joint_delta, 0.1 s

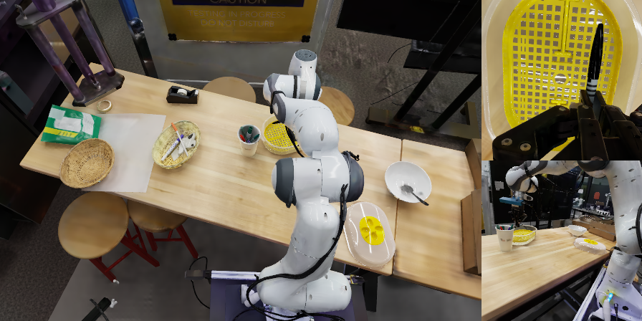R joints -4 26 1 -92 1 119 69, 679 -28 94, 0 1 -100, 96 29 0, 9. Camera -113 175 1202, 47 0 -88, 0 -100 0

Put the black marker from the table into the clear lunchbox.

R499499501492500506498491
